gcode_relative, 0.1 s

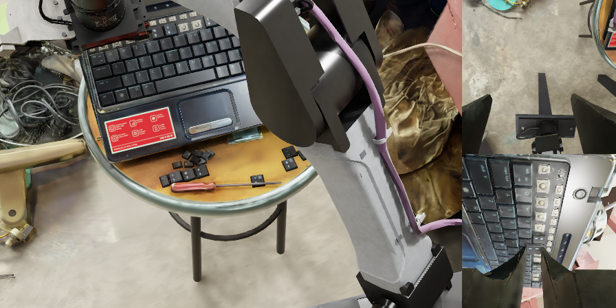R 416 3 128, 35 0 -94, 93 8 35, 15. L 277 280 317, 47 2 -88, 3 -100 0, 87. Camera -120 4 713, 48 -12 -87, -23 -97 0

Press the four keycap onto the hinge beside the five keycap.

T1 G91 G1 X2.0 Y0.9 Z-2.5 A0.0 B-0.3 C-0.2 S8.4
